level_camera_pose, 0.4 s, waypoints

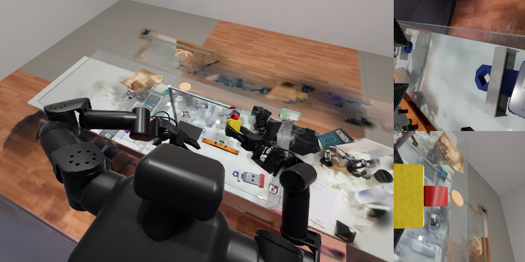R 167 664 414, -45 39 81, 85 47 24, 67. L 0 798 343, 71 68 -20, 17 11 98, 42. Camera 894, 0 86 51, 100 0 0
R542666354455539581585547524067 L500699336571568480517511598042

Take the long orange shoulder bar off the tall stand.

R542664353502544590600500498025 L511706354536593499535488593041
